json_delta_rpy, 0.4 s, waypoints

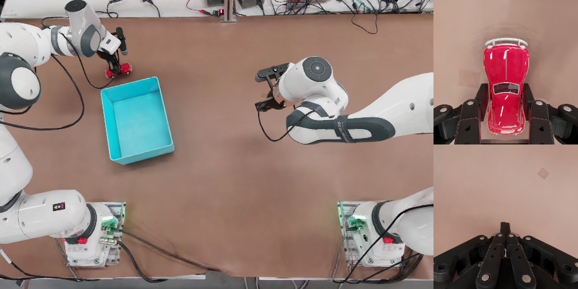R 390 -125 171, 18 20 -96, 36 -93 -12, 1. L 670 506 37, 0 -2 -100, -96 -30 1, 40. Camera -49 35 1036, 33 2 -94, 0 -100 -2

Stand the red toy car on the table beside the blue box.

{"right": {"position": {"x": -29.8, "y": 50.1, "z": -20.0}, "rotation": {"roll": 3.3, "pitch": -7.6, "yaw": 2.2}, "grip": 0.00}, "left": {"position": {"x": 6.0, "y": 6.0, "z": -22.0}, "rotation": {"roll": 1.1, "pitch": -0.1, "yaw": -1.8}, "grip": 0.00}}
